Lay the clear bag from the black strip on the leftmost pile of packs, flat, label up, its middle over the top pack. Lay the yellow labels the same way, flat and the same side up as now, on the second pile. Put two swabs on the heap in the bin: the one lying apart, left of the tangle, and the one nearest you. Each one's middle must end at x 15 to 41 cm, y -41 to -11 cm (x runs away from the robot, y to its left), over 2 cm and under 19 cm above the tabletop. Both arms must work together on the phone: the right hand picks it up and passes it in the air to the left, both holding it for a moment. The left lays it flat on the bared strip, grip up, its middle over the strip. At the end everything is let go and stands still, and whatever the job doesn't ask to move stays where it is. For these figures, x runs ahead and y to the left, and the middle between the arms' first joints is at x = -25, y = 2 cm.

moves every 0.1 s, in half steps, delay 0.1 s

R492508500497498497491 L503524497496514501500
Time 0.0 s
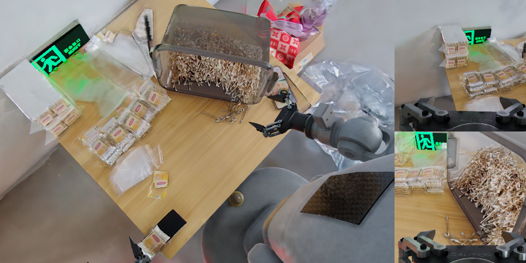C575 R542713327435560547559501581101e661635244 L448672234457557570586501552101e535601116

R485518499496496493492 L507548494492526502500
R475522500496494491483 L507566486488532501492
R475528498493492489487e494530551 L509570485487534499492
R471528501493492489481e493532557 L506572484488534501494
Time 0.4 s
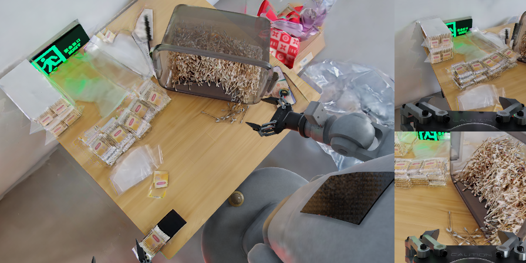C575 R539717326437565543556500583087e659640248 L450682234471561574594504533097e525600115

R473530500495492487487 L506572484488536501500
R470528497495494489481 L507572486488536501500
R471528499495494489487 L505570486490534500500
R473528500493494487481e477532551 L507570486490534500500
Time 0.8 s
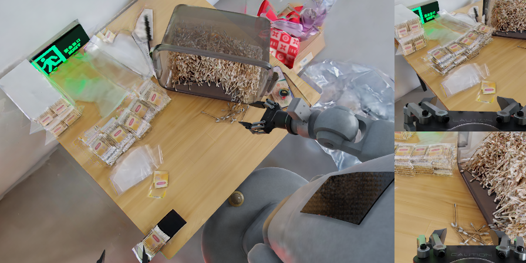C575 R534723326441572536552499585065e656646257 L453696232491566574600507507094e508598117

R474526502493492489487e479530557 L504570484488536501500
R474524502495492489481 L506570484488536501492
R477526497493494487487 L504570484488536501492
R475522500493494489479 L508572482486536501494
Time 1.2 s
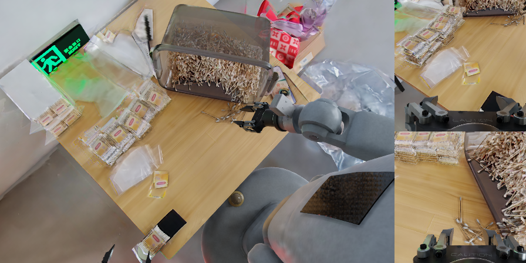C575 R529729325446579530548500587044e651652269 L455709230510571569598507479089e488597123

R483522506497490486485 L505572480486536503500
R480524501498492490490e483490613 L507572480486536501500
R479524505501494496500e476500563 L509572477486536501500
R487518499 L504544491494518499500
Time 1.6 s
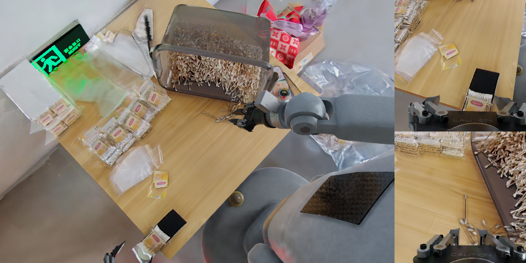C575 R525733326451583525545500589026e650650294 L457723227526578557588505452086e473600132

R491516504 L501534494496514499500
R487518505e484498537 L501538494494520501500
R487518505e485494547 L503538495494516501500
R494512508 L501526496496512501500
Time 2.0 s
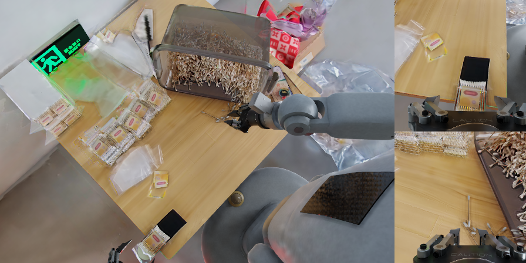C575 R522736326451584524544500590026e647651300 L458731226533580550580503440086e476614134

R495510503 L501520498498510500500
R494508501e491492531 L501520498498510500500
R496506499e492486541 L503518497498510499500
R499504504 L501514498498506499500
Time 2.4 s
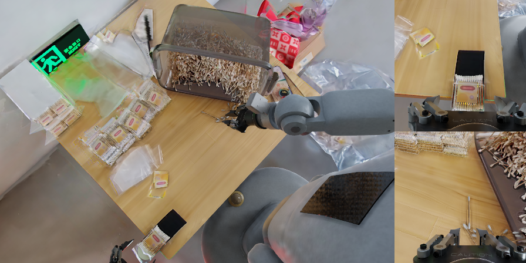C575 R521738327451584524544500590026e645650305 L459736225537581545575502434086e476619137

R499504502 L500512498498506500500
R499506502 L501512498498506500500
R496506501e492488535 L501512498498506500500
R496504501e490484542 L503512497498506500500
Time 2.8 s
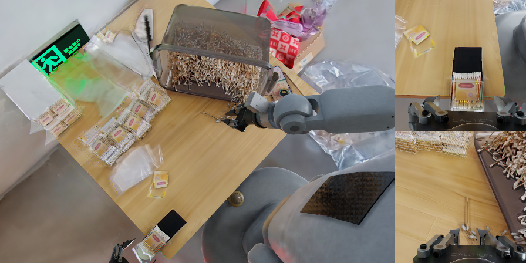C575 R520739327451584524544500590026e644649308 L459738225539582542572501431086e476622139

R499502504 L502506500
hold
hold
hold
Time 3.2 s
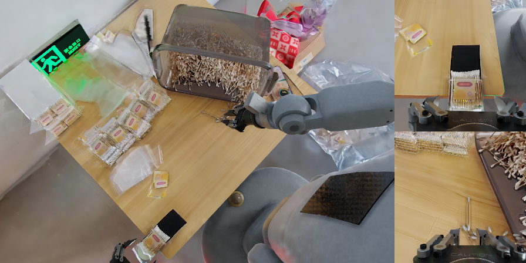C575 R520739328451584524544500590026e642648313 L459739225539582541571501429086e476624140

hold
R486514510 L508514508
R471528517 L515528519
R462534522 L519532520
R463538524e452514524 L513528518
R475528516e464502529 L505520511
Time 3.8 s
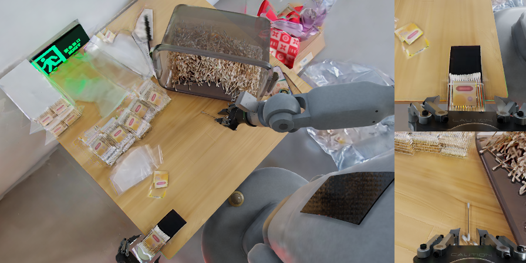C575 R514745330451584524544500590026e637651313 L462745228540582541570501429086e477629142

R487520514 L502514508
R495514503 L499510502
R498510500 L500508502
R498508500e492492518 L500506502
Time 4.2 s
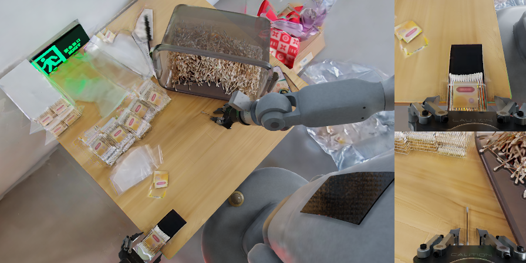C575 R511748333451584525544499590026e632651317 L463747229540582541570501429086e478631143

R498508499e489490523 L500506502
R502508501500500498474 L499504502500500500464
R506506499500500498474 L499502502500500500464
R508506498500500498485 L498500500500500500474
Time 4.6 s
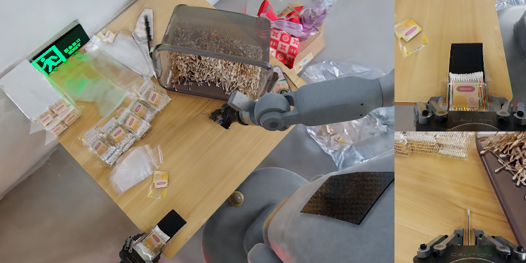C575 R510749333451583524544500590008e631650320 L463748229540582541570501429070e478632143

R506504499 L500500500500500500486
R504504499 L500500500500500500486
R504504499 L500500500500500500486
R502482500 L497478503
R500460502 L495458505
R491446504 L489448507
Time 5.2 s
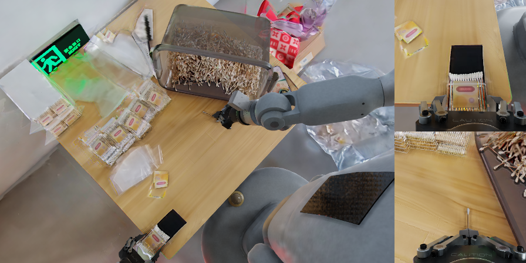C575 R512748333452584524544499590001e632650320 L463746229540582540570501429065e478631143

R487444505 L494452508
R488464503e499482523 L497472505
R490482502e497488519 L500490502
R492492502
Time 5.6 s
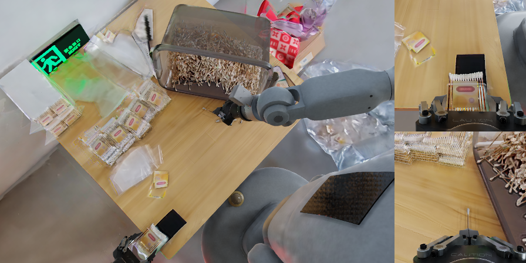C575 R511740333452584524545500590001e633647323 L461738231540582541570501429065e476626141

R494494499
R494494501
R492494502
R494494501
R496496501
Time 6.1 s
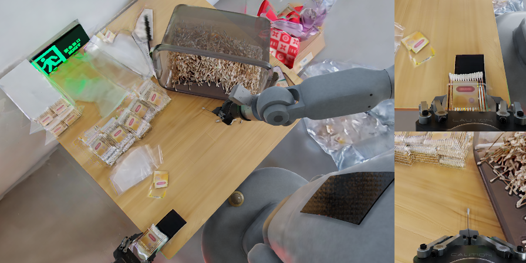C575 R510740333452584524544500590001e633646323 L461738230540582541570501429065e476626141

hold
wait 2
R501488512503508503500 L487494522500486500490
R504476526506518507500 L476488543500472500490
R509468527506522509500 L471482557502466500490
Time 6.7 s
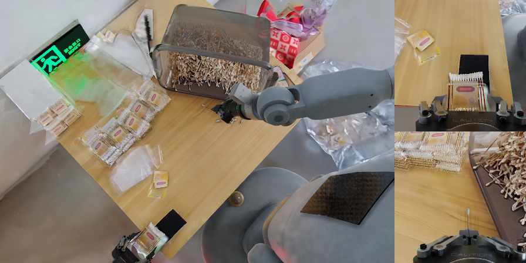C575 R510738336451582528548499588000e633646323 L459738233537583543575500434065e477627141

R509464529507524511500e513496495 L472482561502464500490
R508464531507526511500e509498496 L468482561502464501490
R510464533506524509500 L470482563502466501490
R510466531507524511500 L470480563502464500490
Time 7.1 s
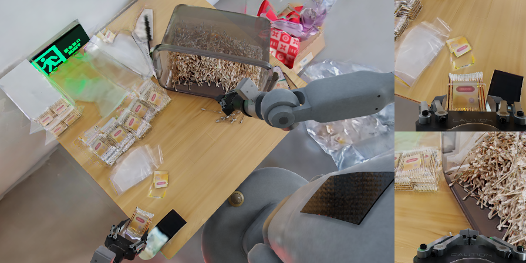C575 R512730344452577542564498577000e636647321 L452734244524583551590501457065e480630141

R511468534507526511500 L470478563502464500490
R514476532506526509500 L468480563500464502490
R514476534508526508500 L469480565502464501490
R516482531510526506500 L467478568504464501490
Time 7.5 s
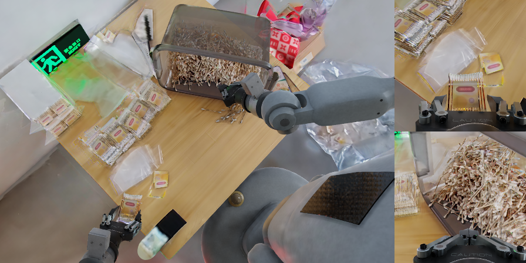C575 R514723352456571555578499563000e636649317 L446731256509583555599500484065e484637144

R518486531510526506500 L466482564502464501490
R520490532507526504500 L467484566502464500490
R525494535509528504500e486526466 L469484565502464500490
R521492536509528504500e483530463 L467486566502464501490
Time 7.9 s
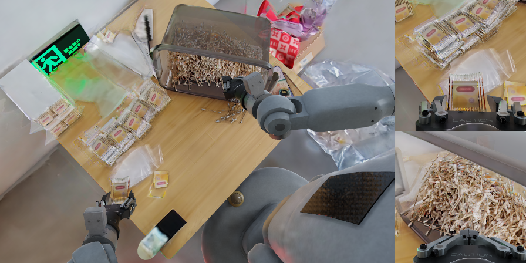C575 R518720359465564568589499546000e634653313 L439728268493583555599501511065e487645151

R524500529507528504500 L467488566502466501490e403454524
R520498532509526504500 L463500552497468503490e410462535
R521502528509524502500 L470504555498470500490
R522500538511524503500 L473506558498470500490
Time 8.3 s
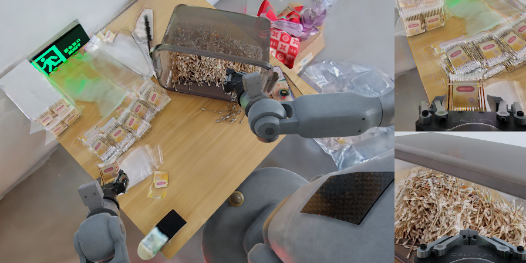C575 R522718366477558578596500528000e629658306 L431726282478582553593501537065e476644159

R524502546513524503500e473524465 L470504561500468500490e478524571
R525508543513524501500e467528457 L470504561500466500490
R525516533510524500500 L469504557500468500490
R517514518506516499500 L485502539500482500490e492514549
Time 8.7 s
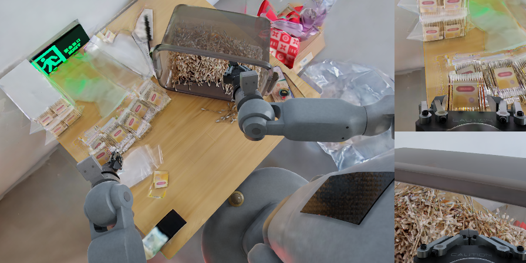C575 R526718374490550586599500511000e624663300 L424727294466582546581501559065e473650172

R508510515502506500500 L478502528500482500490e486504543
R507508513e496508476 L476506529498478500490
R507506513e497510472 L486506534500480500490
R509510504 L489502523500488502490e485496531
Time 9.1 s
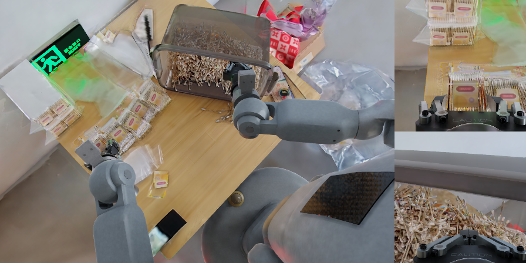C575 R528719377494548587600500506000e621665297 L421727301460583540572501570065e473653183

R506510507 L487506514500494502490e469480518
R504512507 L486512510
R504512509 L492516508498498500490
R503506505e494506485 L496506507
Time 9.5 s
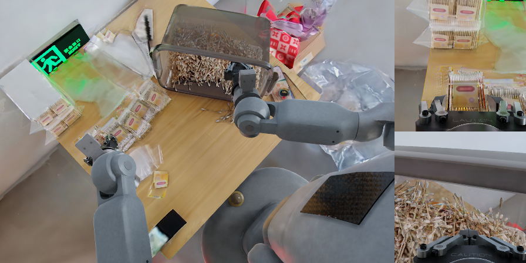C575 R529721379495549587600500506000e621665295 L419729303458582538568501573065e470652187

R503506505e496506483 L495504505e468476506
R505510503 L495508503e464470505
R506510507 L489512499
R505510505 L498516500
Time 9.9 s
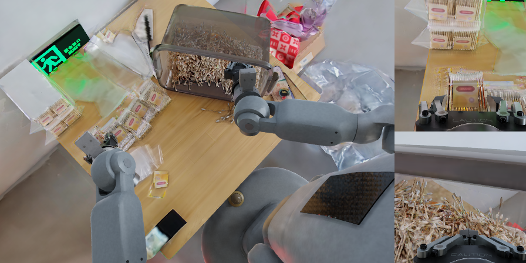C575 R529722380495549587600500506000e620666294 L418730305458582538568501573065e466649189

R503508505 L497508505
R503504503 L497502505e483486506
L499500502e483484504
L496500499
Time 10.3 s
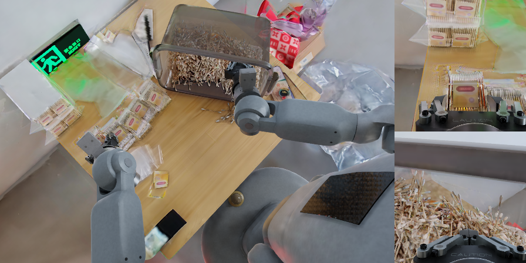C575 R529723380495549587600500506000e620666294 L418732305458582538568500573065e465648190

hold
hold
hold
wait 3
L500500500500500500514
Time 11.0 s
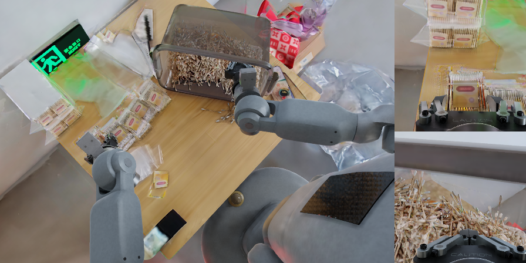C575 R529723381495549587600500506000e620666294 L418732305458582538568501573065e464647190

L500500500500500500514
L500500500500500500510
hold
hold
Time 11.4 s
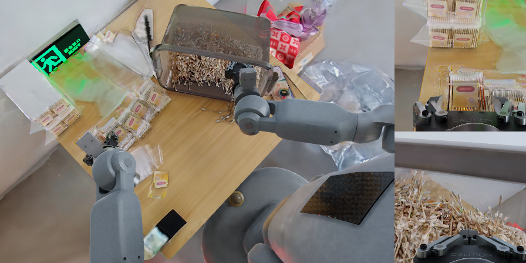C575 R529724381495549587600500506000e620666294 L418732305458582538568501573077e464647190

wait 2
R493488481500502500514 L505482495
R487474464500502500507 L510466489
R476472444496492501500 L520462483
R478478437494484499500 L531468476e488478466
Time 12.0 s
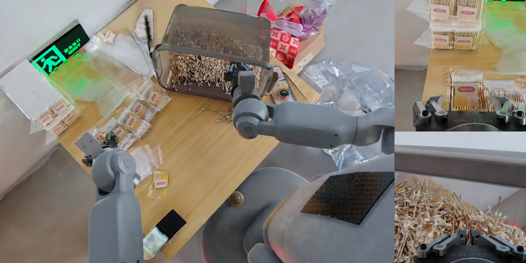C575 R528721376495549587600500506006e620666292 L419728303457582538568502574077e464646187

R483490432492482500500e534496469 L542482471e488478466
R483496430490480500500e531496466 L544492471
R486500442489476499500 L552502469
R487500456491472496500 L552504467
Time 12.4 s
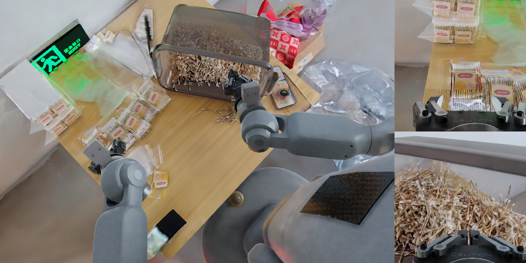C575 R525720363484555582598500520004e627665288 L426725297457582538568501574077e463643180

R488502458490468494511 L548506468502502500495
R487504454488466495511 L546508468500504500495
R487504456486466495507 L546512470500516498500
R487506456486466495500 L543512473500526500500
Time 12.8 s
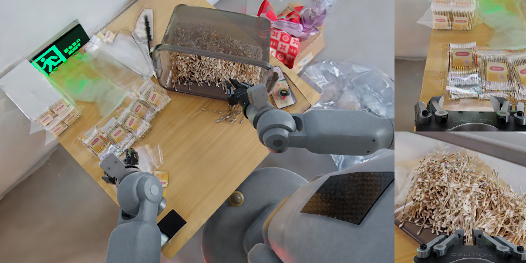C575 R522721354468562571591498542013e636660293 L436726291459582539570501571073e464642173

R490506459488466495507 L537516468498530500500
R494510458488464493508 L544520471500532498500e483458465
R499512463490464492505 L540520470500530500500e484460469
R502514467492466492500e526466537 L538520470498530500500
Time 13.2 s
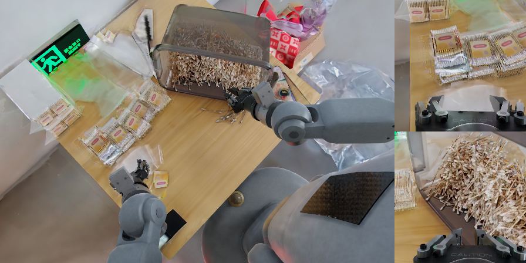C575 R521724345454570555577500564020e644652301 L444730285468582548584501555073e462635165

R505518470493466489500e518466541 L539520474500530500500
R508520473493466489500 L536520472500530500500
R509520479495466489500 L538522470498530500500
R512524481495466487500 L537522468498530500500
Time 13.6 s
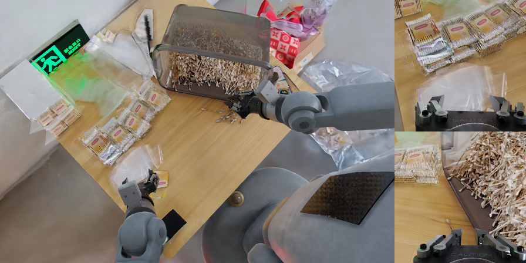C575 R522728338448577538558499582021e648644310 L452734280479582554594501535073e460628160

R511524485495464487500 L536520471500530498500
R510522489495466489500e491456564 L534522469498530500500
R506512499499482494500e492468549 L516514482498516500500
R501512498499488496500 L518512483500514498500
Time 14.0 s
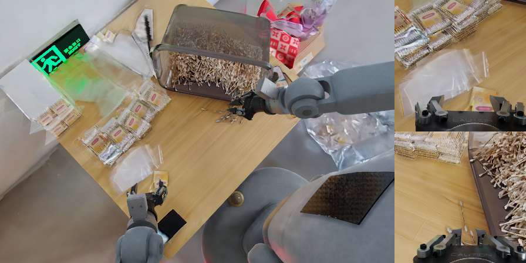C575 R524732335447582522537499593021e648637320 L459738275491582556599501514073e459624158

R500518490497488497500 L521510485500520500500
R501518498499490496500 L519514479498518500500
R502512500500494498500 L512506489500510500500
R496510501e486494520 L508506490500506500500
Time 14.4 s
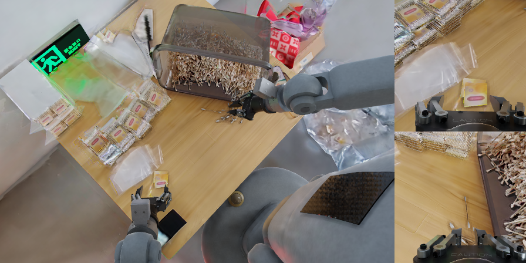C575 R524735333448584516530500595021e647636324 L463740272498582557600501503073e459623157

R492512502e482496521 L508506492500508500500
R491512504 L510506491500508500500
R490510502 L506504492500506500500
R490510500 L506504492500506500500
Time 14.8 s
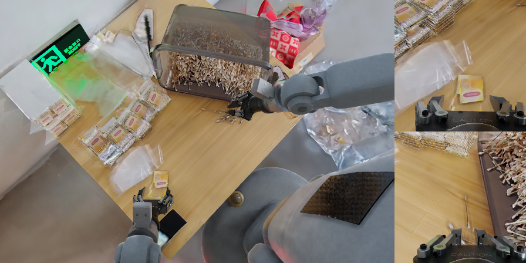C575 R523738334448584516530500595021e644635326 L465741271501582557600501498073e459622157

R492510500 L506504492498506500500
R492510502e483498516 L506506492498506500500
R494506501e484494518 L505504497
R497500503 L503502497
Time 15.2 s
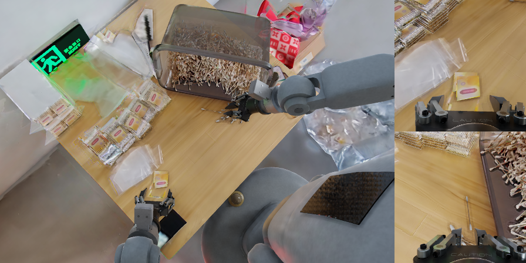C575 R521740334447584516530500596021e642636327 L466741269502582557600501494073e459622157

R500500500
hold
hold
R481514505 L502512518
R467526510 L502520533
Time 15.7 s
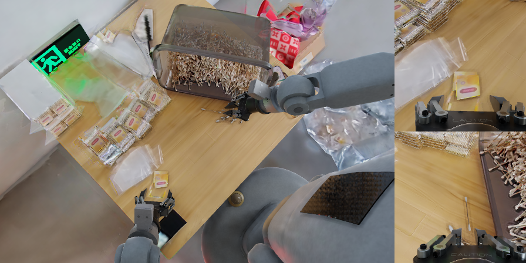C575 R521740334448584516529500596021e641636328 L466742270502582557600501494073e459622158

R473520509 L500516527
R482518511 L498512515
R480518509e472508513 L499512513
R479518507e471506515 L501512514
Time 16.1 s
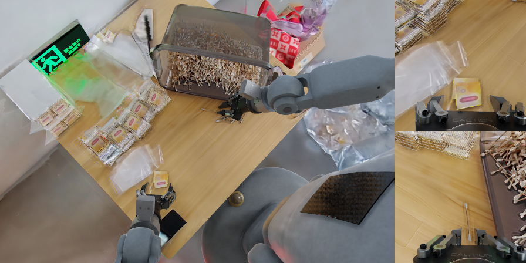C575 R515744336447584516530500596021e636640328 L467745275503582557600501494073e459627161

R483514508 L499510511
R488510503 L500508508
R492510502500498500500 L499508506
R492510502 L501508504
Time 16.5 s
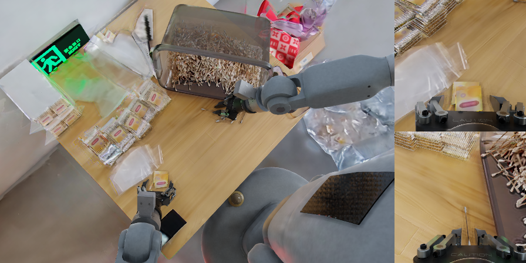C575 R513747337448584516529500596021e632641330 L467747277503582557600501494073e459629163

R493510504 L499508504
R494508501e486498512 L501508504
R496508499e487494514 L500508502
R499508502 L500506500
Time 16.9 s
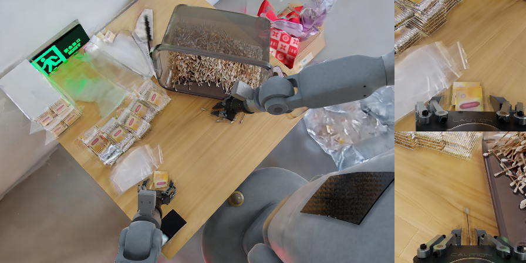C575 R511748337447583516529500596021e630642330 L467748278503582557600501494073e459630164

R502510501 L500506500
R504508499500500498479 L502506501500500500463
R506508499499500496479 L502504501500500500463
R505508497500500498488 L502502500500500500474
